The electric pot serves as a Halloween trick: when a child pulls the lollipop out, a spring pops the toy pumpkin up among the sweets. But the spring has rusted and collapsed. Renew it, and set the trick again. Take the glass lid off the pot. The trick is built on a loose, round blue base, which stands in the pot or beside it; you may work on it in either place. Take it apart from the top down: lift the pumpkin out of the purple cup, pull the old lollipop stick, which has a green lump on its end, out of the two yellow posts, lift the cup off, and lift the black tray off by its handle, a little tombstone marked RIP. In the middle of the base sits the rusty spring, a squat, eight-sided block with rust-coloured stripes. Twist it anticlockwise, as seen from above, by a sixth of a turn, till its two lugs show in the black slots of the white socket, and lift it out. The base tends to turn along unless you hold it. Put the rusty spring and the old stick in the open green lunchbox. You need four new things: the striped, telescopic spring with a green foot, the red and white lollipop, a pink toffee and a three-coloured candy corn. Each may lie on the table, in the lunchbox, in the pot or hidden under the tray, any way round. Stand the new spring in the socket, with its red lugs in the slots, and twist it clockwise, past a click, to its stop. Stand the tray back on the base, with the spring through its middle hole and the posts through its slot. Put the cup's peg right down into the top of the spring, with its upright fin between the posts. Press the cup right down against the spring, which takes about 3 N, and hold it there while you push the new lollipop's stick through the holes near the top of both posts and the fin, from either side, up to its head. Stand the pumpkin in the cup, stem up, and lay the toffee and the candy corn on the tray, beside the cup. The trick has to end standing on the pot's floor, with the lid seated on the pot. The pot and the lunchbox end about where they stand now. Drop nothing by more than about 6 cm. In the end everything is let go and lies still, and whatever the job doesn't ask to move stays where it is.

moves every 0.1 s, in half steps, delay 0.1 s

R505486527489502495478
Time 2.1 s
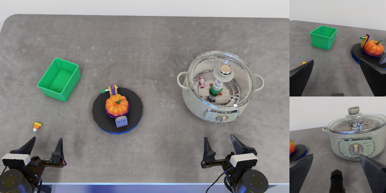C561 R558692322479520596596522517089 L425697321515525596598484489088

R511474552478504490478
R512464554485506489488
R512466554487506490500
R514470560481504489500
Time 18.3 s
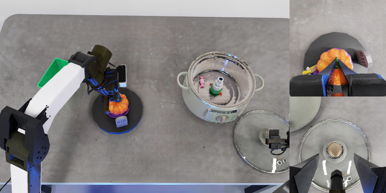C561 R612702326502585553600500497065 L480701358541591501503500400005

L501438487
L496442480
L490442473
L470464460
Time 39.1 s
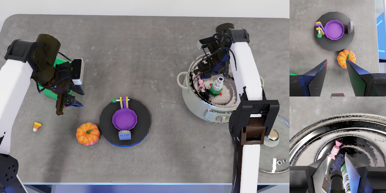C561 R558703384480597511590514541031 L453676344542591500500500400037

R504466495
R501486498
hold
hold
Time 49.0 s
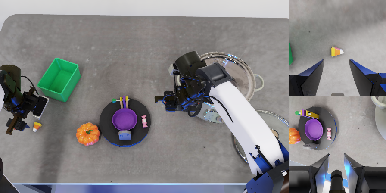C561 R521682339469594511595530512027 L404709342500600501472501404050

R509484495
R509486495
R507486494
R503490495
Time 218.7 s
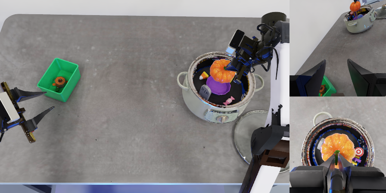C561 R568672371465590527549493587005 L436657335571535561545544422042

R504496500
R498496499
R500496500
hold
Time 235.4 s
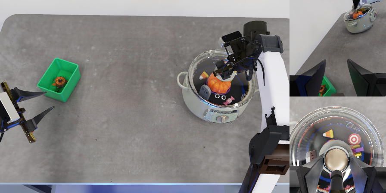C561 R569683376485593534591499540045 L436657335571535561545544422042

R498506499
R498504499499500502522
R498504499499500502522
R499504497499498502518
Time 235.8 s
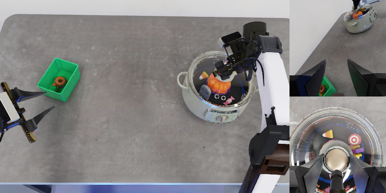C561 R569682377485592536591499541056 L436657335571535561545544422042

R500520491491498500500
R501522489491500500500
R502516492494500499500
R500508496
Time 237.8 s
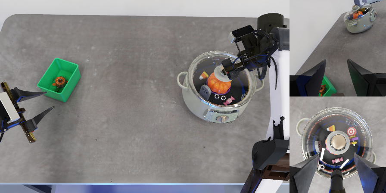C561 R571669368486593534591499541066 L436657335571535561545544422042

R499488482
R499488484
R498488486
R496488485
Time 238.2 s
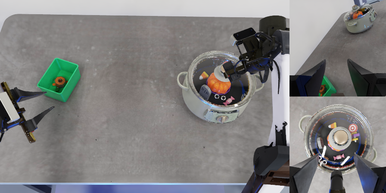C561 R571667365486593534591499541066 L436657335571535561545544422042

R498488486
R498492490
R498494495
R499496497
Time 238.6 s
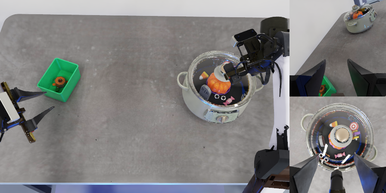C561 R571666363486593534591499541066 L436657335571535561545544422042

R499494497
R499494497
R498494499
R498496499
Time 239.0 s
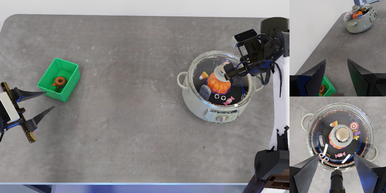C561 R571666362485593534591500541066 L436657335571535561545544422042

hold
hold
hold
hold
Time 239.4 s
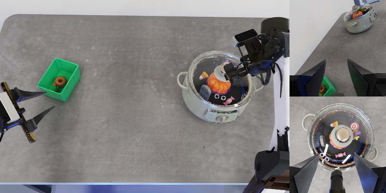C561 R571666362485593535591500541066 L436657335571535561545544422042

hold
hold
hold
hold
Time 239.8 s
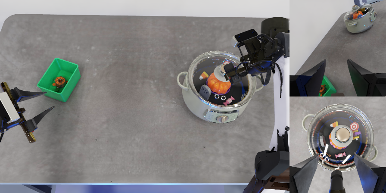C561 R571666362485593535591500541066 L436657335571535561545544422042

hold
hold
hold
hold
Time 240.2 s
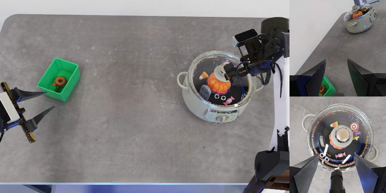C561 R571666362485592535591500541066 L436657335571535561545544422042

done
